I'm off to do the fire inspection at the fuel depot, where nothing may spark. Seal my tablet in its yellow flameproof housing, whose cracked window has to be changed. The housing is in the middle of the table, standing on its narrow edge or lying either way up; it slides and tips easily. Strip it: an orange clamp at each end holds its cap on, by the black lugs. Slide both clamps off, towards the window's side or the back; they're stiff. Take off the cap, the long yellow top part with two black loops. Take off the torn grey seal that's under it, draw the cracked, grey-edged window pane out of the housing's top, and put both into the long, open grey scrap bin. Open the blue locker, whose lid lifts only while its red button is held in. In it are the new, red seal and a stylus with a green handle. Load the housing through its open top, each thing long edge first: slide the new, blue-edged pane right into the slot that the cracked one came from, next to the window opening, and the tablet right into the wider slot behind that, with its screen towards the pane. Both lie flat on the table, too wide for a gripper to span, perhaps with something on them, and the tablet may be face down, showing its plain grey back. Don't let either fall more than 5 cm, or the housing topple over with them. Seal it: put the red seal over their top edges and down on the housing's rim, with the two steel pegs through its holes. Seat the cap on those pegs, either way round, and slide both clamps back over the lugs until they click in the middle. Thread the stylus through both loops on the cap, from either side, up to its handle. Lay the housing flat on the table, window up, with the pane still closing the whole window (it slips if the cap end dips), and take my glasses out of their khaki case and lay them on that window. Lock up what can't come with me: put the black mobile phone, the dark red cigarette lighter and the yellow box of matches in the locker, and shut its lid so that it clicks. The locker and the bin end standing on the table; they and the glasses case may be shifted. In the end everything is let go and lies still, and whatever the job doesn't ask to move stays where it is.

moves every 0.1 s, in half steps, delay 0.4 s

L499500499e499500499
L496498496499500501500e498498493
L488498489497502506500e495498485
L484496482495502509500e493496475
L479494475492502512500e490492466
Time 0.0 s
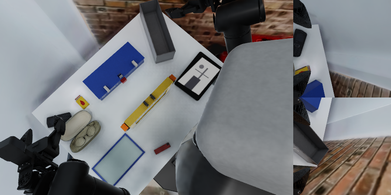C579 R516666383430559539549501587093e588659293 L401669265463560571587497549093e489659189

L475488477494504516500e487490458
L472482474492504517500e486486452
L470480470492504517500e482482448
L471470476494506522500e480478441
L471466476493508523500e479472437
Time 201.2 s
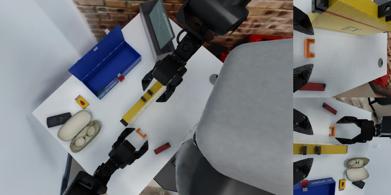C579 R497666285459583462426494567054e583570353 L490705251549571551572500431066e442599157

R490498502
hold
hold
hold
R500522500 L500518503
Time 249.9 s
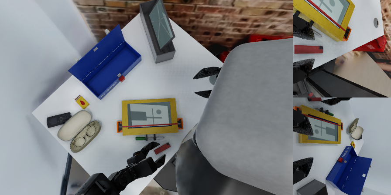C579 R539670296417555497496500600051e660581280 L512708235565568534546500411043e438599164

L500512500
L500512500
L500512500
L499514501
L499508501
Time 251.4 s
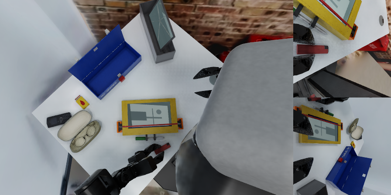C579 R539670296417555497496500600051e660581280 L512715235565568533546500411021e436602170

L500452500
L499404501
L490394537503494500490
L479408568503488500490
L474440576504490501490
L472468575504492501490
L475482569501494501490
L480490546
L481494548501498501490
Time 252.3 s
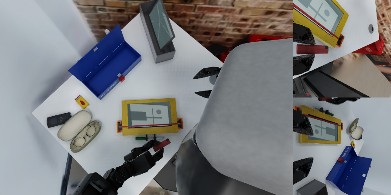C579 R539670296417555497496500600051e660581280 L509696242564568535550498413021e440595159

L476498559500496500490
L472498569501496501490
L481498548
L482500546501498501490
L479500559500496500490
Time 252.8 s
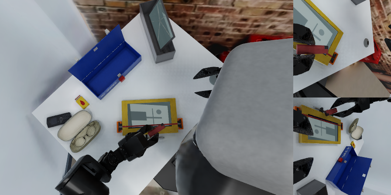C579 R539670296417555497496500600051e660581280 L504692256562568539554499416021e435594169

L472500572501496501490
L481500550
L482500549501498501490
L479500559500496500490
L474498571503496500490
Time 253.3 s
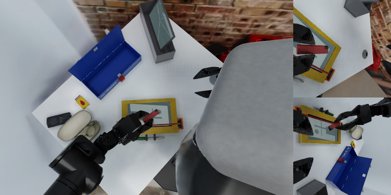C579 R539670296417555497496500600051e660581280 L498692271561568541557499418021e431594181

L484498547e496494543
L482500546500496500490e498492544
L476504559
L471502571501496501490
L484498547
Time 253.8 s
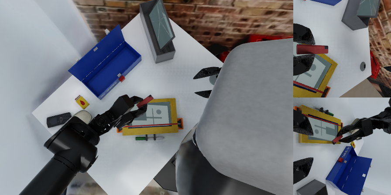C579 R539670296417555497496500600051e660581280 L493691285559568544560500420021e430594193

L485500546501496501490
L480500560
L474500571500496500490
L482498549
L484500547501496501490
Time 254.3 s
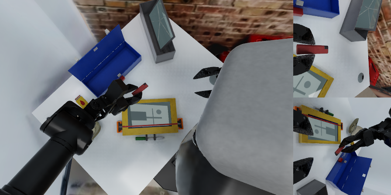C579 R539670296417555497496500600051e660581280 L487692298557568546563499422021e430594203

L480502560
L476500570500496500490
L482498549
L484502547500496500490
L479506559500494500490
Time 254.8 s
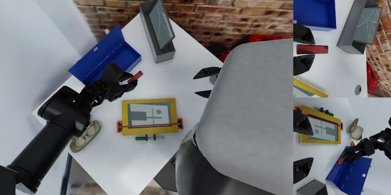C579 R539670296417555497496500600051e660581280 L482692312556568548565500424021e432596213

L476504568501494501490
L484502547
L489504539501496499490
L488504537
L489504536500496500490e516502530
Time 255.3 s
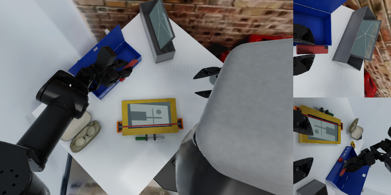C579 R539670296417555497496500600051e660581280 L476692327553568550569499427021e435598223

L491502530e514500526
L491504522
L492504517
L496502516500498500490
L498500514
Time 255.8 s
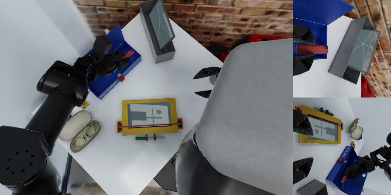C579 R539670296417555497496500600051e660581280 L473693337552568552571499430021e439601231

L498502514
L499502513501498499490
L499502513
L498500509
L502498504
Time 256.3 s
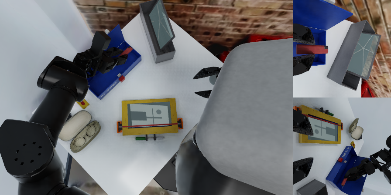C579 R539670296417555497496500600051e660581280 L471694341551568552572500430021e441602234

L503498503
hold
hold
hold
hold
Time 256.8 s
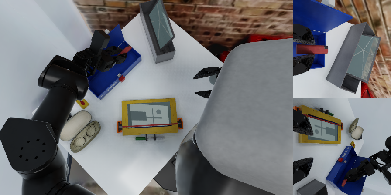C579 R539670296417555497496500600051e660581280 L470694342551568553572499431022e442603235

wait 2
L501528499
L504554498
L504548493
L503540494
L499536499
L501540496
L501524496
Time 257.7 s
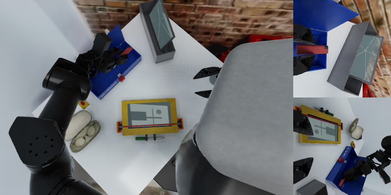C579 R539670296417555497496500600051e660581280 L471700343551567553572500431022e444607236

L500520497
L499520499
L501522496
L500514497
L500512497
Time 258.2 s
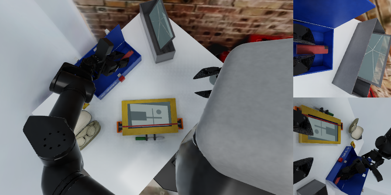C579 R539670296417555497496500600051e660581280 L471707342551567553572499431022e447612238

L500514497
L500516497
L500516497
L500514497
L500510497499502501514
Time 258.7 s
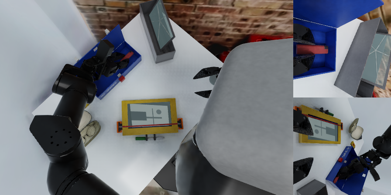C579 R539670296417555497496500600051e660581280 L471710342551567553573500431022e449615239

L500506497499502501507e504512496
L500502497500502500505e501510493
hold
L496502499
L496502499
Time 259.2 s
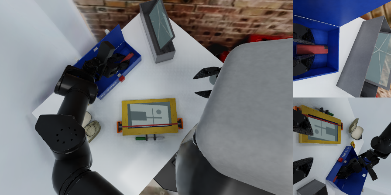C579 R539670296417555497496500600051e660581280 L472713342551568553572500430025e451617240

hold
hold
hold
hold
hold
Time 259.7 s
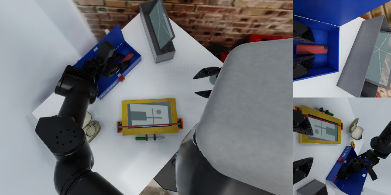C579 R539670296417555497496500600051e660581280 L472713342552567553572499430028e450617239

hold
L499452499
L499404499
L488384484496492499530
L484396461489482498530
L479426446486480498522
L480446444487480496508
L482464446487482496500
L481466447486482498500
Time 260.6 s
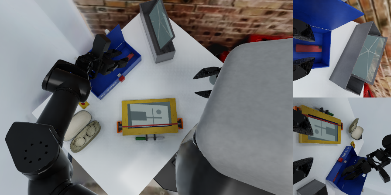C579 R539670296417555497496500600051e660581280 L470697339549570552575496435042e441606232

L479462446486478498500
L481464453489480498500
L476470452486478498500e490462464
L469476445483474498500e491462462
L476484462489482501500
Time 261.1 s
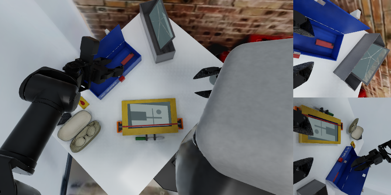C579 R539670296417555497496500600051e660581280 L464686324541576551586485452057e433592219

L473492464489480501500
L465496455484470499500
L454498455485466502500
L456504460486466503500
L457512464486466503500
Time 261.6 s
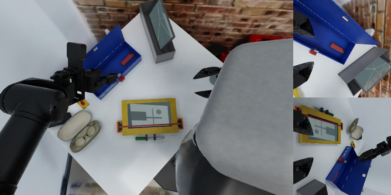C579 R539670296417555497496500600051e660581280 L457681312532581549594479473057e430585209

L456516465485466505500
L452524470485464505500
L451530471485464505500
L451534474486464506500
L451536477486464506500
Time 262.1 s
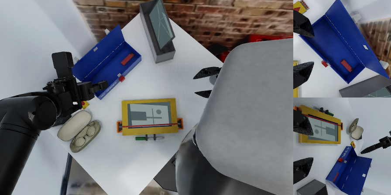C579 R539670296417555497496500600051e660581280 L445682302515588544598479507057e429584203

L452538475486464506500
L451538477486466506500
L455536478487468505500
L461532481489470506500
L474524484492478503500
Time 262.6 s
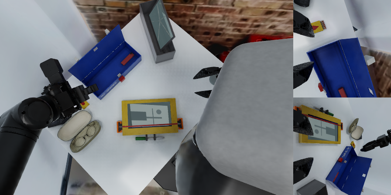C579 R539670296417555497496500600051e660581280 L432689295497594534590488542057e429586203

L484524491493488502500
L486526495494490503500
L491524495496492502500
L495520493497494500500
L494516495
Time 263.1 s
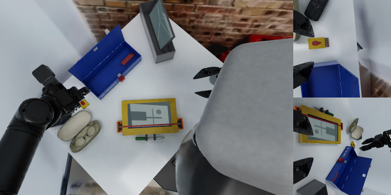C579 R539670296417555497496500600051e660581280 L422697291486596523577496564057e430590205

L496514496499496501500
L494514497499496501500
L497514497497496500500
L497514497
L497508497499498501500
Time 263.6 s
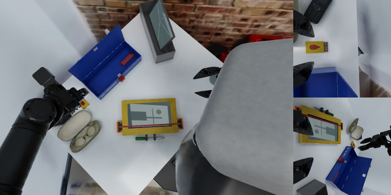C579 R539670296417555497496500600051e660581280 L419702290483596520573498568057e430592207

L500504497
hold
L503502497
hold
hold
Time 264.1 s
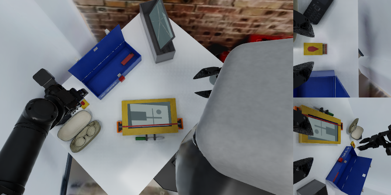C579 R539670296417555497496500600051e660581280 L418704289482597519571499570057e430594208

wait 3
L499518501500498500500
L499532501
L500536500499498499500
L499528501
L499520504
L500516503
L500514503
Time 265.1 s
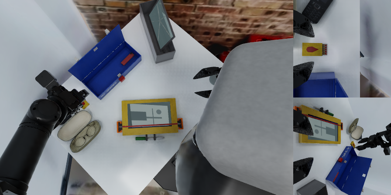C579 R539670296417555497496500600051e660581280 L418708289482597518570500571057e431595209

L500514503
L500512503
L501512501
L500512503
L500508503
